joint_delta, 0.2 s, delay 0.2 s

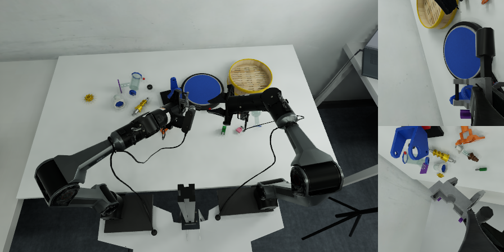R joints 5 76 -56 61 59 75, 282 -102 247, 30 79 -54, -95 20 -23, 31. L joints -51 80 -62 32 27 48, 297 1 248, 66 -47 -58, -51 29 -81, 6. Camera -144 -4 924, 46 -1 -89, -6 -100 -1

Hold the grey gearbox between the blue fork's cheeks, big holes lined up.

R503490499526525513501 L500500500500500500494
